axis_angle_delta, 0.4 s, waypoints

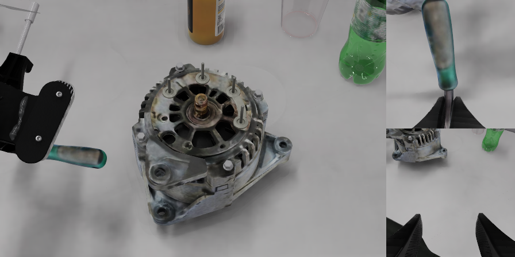R 126 -243 245, 71 34 -62, 44 -90 2, 51. L 353 194 118, 21 -15 -97, -92 31 -25, 8. Camera 3 -2 703, 54 2 -84, 2 -100 -1

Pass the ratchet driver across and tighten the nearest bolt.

right position: 2.6 7.1 2.1; rotation: -0.26 -0.16 0.95 28.4; gripper: 5.0
left position: -4.7 -4.6 10.4; rotation: -0.78 0.02 0.62 33.8; gripper: 0.0
